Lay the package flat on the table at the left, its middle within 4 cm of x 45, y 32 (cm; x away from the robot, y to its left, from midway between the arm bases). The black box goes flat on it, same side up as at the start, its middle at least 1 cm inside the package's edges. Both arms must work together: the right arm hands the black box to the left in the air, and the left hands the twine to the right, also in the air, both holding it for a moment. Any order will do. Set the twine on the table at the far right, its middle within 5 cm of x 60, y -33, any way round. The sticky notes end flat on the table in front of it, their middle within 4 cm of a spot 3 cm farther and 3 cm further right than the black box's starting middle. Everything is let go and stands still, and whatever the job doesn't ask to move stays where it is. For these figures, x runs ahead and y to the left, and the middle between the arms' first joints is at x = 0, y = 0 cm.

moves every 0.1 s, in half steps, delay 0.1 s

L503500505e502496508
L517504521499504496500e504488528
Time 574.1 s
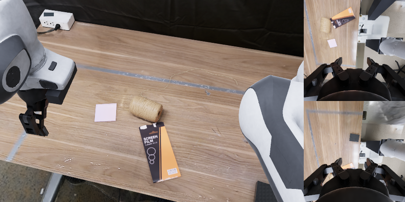C555 R562645316499600500481500402085e538558200 L437644338499600498482498402085e417557225

L534508546498506492500e506474560
L554518570496508489500e512464596
L564528589495510487500e519464621
L574538599495510485500e524470636
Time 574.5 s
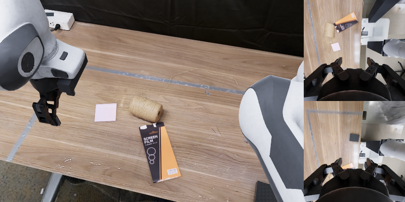C555 R562645316499600500481500402085e538558200 L447647351506600496476498403085e419553240

L578552608497510484500e531482647
L585568611497510484500e537496656
L584586609497508484500e542512659
L583600601497508486500e545528654
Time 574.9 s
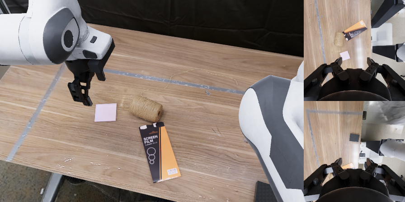C555 R562645316499600500481500402085e538558200 L463661372516598493469499405085e426552269

L577606592498506488500e546542642
L570608579498504490500e547550627
L557604566498502492500e543554607
L543592550e536552584
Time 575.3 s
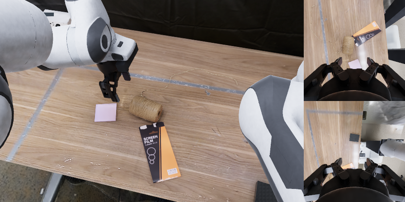C555 R562645316499600500481500402085e538558200 L477684388523597491466499406085e434560294

L530570535499502496500e525542558
L521538520e515526534
L508512509e504510511
hold
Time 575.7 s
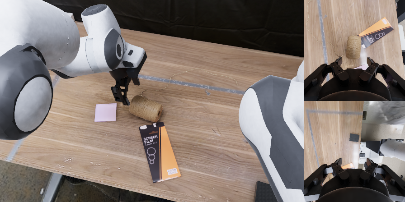C555 R562645316499600500481500402085e538558200 L481694393524597490465499406085e439567304

hold
hold
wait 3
L506514501500504500500
L511526502500508500500
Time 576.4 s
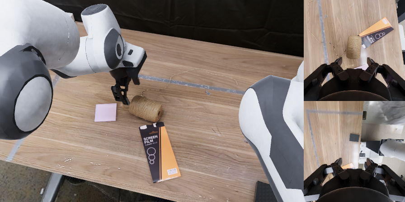C555 R562645316499600500481500402085e538558200 L481694393524597490464500407085e439568306

L517546505500508500500
L520556506502510500500
L519554502502506500500
L516544501
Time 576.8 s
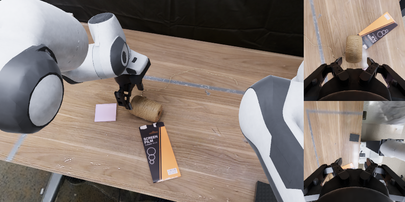C555 R562645316499600500481500402085e538558200 L485704393523597489458500409085e441572310

L511532502500502500500
L507516503
L507516503
L506516501
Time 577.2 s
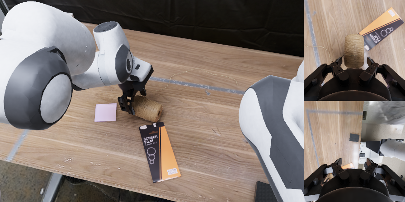C555 R562645316499600500481500402085e538558200 L486709392523597489458500409085e442575312

L506520501
L506520501
L507514503
L506514501
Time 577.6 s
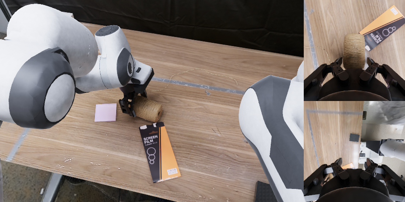C555 R562645316499600500481500402085e538558200 L487712392523597489458500409085e443576314

L506516501
L504512501
L505506503
L503502504
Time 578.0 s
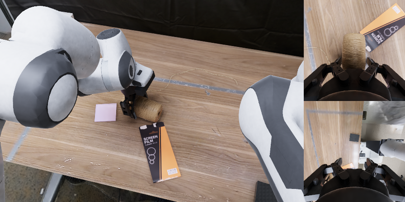C555 R562645316499600500481500402085e538558200 L487714392523597489458500409085e444577315

L503502504
hold
hold
hold
R499510513501502504500 L500500500500500500460
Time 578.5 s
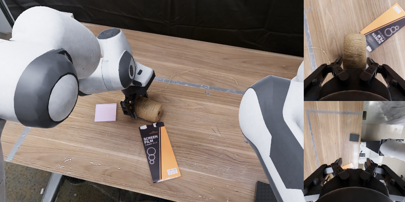C555 R562645316499600500481500402085e539558201 L487714392523597489458500409085e444577315

R495518526502502508500 L500500500500500500460
R493532544503504514500 L500498500500500500460
R493536555505504515500 L500498500500500500460
R492536557505504515500 L509472496500498500460
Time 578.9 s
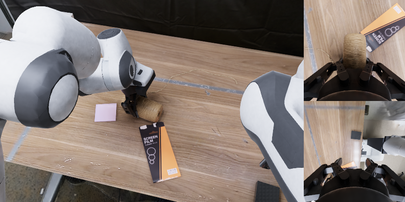C555 R561650323491600502478500402085e541555208 L488714392524597489458500409063e444576314

R491536555505504515500 L519446492500498500460
R490532549503504516500 L534430485500498500460
R495530544503502514500 L539436480
R495522536502502510500 L535456482500498502490
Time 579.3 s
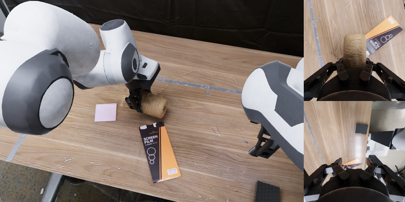C555 R560657332481598505475500403085e545552220 L494702390524596489459500409063e444572309

R493526542504504511500 L541470483500496502490
R490532551505504515500 L549476480
R493540557506504517500 L560488475
R494540559505504515500 L564492476500498500490
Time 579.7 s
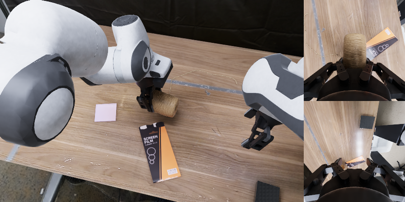C555 R558664342472596509472501404085e548551232 L505698386524597490460500408063e447570305

R489534555505504515500 L563496479
R489534555506504517500 L561498481500496500490
R492538557506504517500 L563498479
R493538557505504515500 L563498481
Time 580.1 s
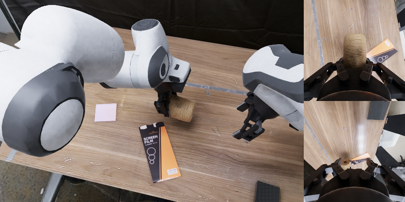C555 R556671352462591514469501405085e550551246 L518697381525596490462500407063e451571304

R495522534502502510500 L535498491
R494516532502502508500 L531500491500498502490
R496516529504502509500 L529498492
R495524536504502511500 L542498487500498502490
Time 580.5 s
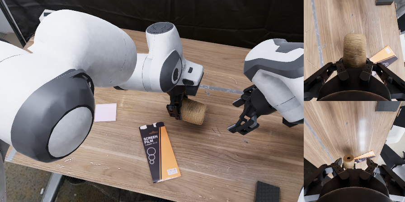C555 R555675359456588516467501406085e550553256 L525697378524597490463500407063e454572304

R498520521501502506500 L529498492
R497508517501502504500 L514500499
R495504515501502506500 L512498499
R495512517501500506500 L519498494
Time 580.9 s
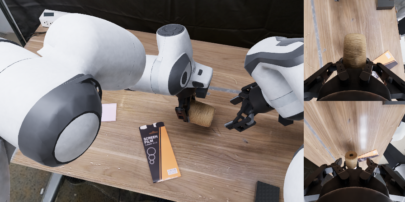C555 R554678363453586518465500406085e551555261 L530697376524597490463500407063e456573303

R497514517501500504500 L521498492500498500490
R497508515501500504500 L514498497
R497506513503500504500 L512498499
R499510513501500504500 L516498497
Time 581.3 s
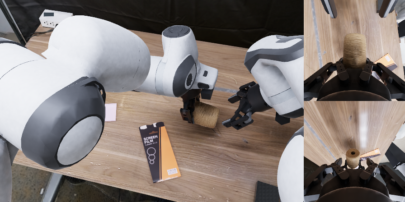C555 R554680366450585519465500406085e551556265 L534697375524597490464500407063e457573303

R499510513501502504500 L515500495
R498506511 L508498498
R499500504
hold
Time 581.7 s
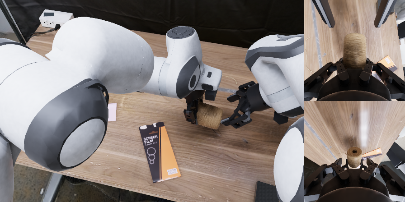C555 R554681367449584519464500407085e551557267 L536697374524597490464499407063e458574303

hold
hold
hold
R493514504
R483528508
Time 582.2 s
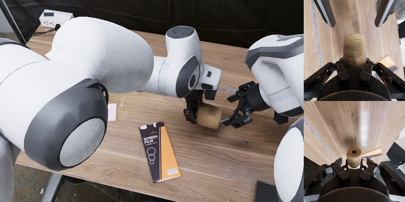C555 R553681367449584519464500407085e551558268 L535697375524597490464500407063e458574303

R476546511
R476546513
R480536512
R489518508
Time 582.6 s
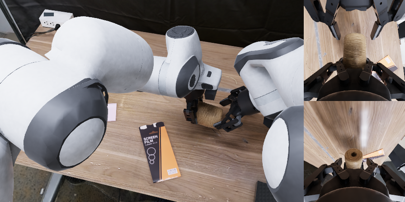C555 R549690369449584519464500407085e550560273 L535697375524597490464500407063e458574303

R491514506
R491516506
R489522506
R491520506
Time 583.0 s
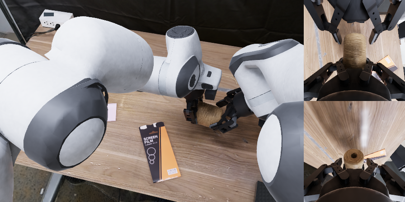C555 R547693370449584519464500407085e550561275 L535697375524597490464500407063e458574303

R493514506
R495512505
R493514506
R493514506
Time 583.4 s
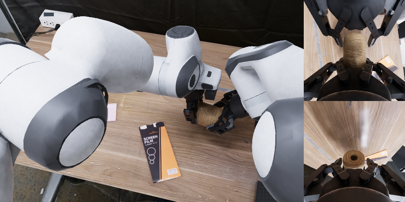C555 R545695370449584519464500407085e549562277 L535697374524597490464500407063e458574303

R497508505
R501502504
hold
hold
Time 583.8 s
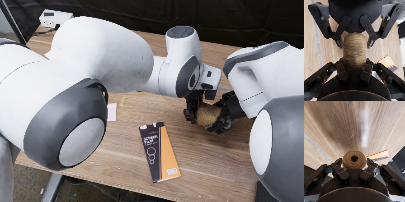C555 R545696371449584519464500407085e549563278 L535697374524597490464500407063e458574303

hold
R500502500500500500460
R500502500500500500460
R500500500500500500460
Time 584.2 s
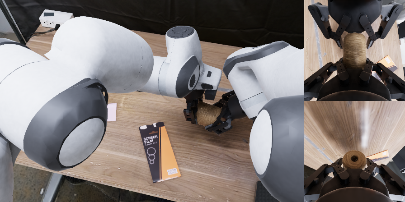C555 R545696371449584519464500407073e549563278 L535697374524597490464500407063e458574303

R500500500500500500460
R500500500500500500460
R500500500500500500460
R500500500500500500460
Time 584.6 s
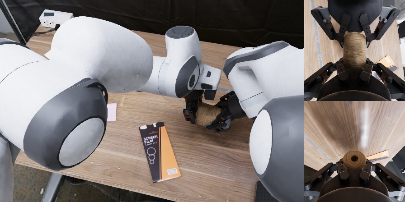C555 R545696371449584519464500407062e549563278 L535697375524597490464499407063e458574303

R500500500500500500460
hold
hold
L502500500500500500522
L502500500500500500522
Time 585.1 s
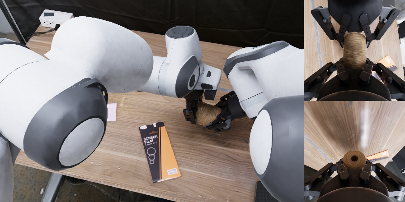C555 R545696371449584519464500407062e549563278 L535697375524597490464500407063e458573303

L502500500500500500522
L500500502500500500515
R513498503500498500490 L487478505500498500506
R524498505500494500490 L481450508
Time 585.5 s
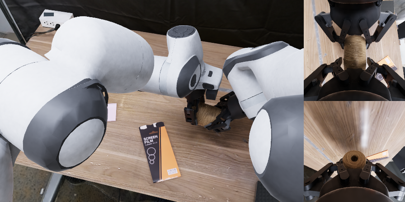C555 R545696371449584519465500406062e550564279 L536695375524597491465500407085e457572301

R536500505500490500490 L468432505
R538502504500488500490 L457436501
R531502504500490500490 L459460500500500500500
R534502505498490500490 L452480496499498496500
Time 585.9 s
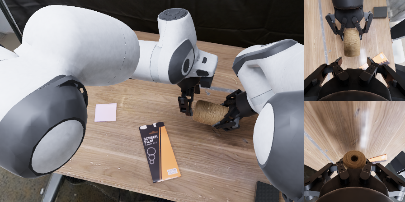C555 R552697372448584516471501404062e552565281 L529682376525596491465500406085e451566297

R542502505498488500490 L443490492499496494500
R551502508498486500490 L428500489499496494500
R551502508498486502490 L431500492499496494500
R546502507498486502490 L436502489499498494500
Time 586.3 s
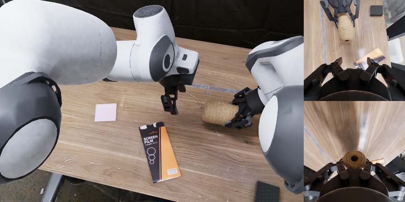C555 R562697374447584511480500402062e555568284 L516681374529595490468500405085e445562293

R546504507500486500490 L435502491501498494500
R548502506500486500490 L432502490501496494500
R546502507498486500490 L432500490499496494500
R546502507498486500490 L435502491499496494500
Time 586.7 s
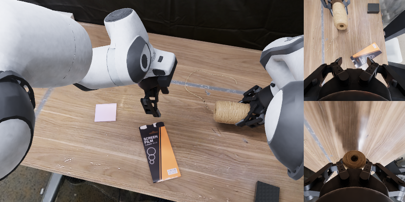C555 R571698375446584506489500401062e560572288 L503681372533594490470500405085e439558289

R549502508498486500490 L433502492499496494500
R548502506498486500490 L432502490499496494500
R550502506498486500490 L434502487499496494500
R550502506500486500490 L434500489
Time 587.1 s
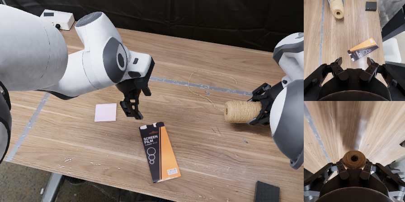C555 R581699377446584501499500400062e564577292 L489681371537592490473500404085e434556285

R548502504498486502490 L434502489499498496500
R548504506498486500490 L433500492499496494500
R548506506498486500490 L433502492498496492500
R544516507500488500490 L432502490499496494500
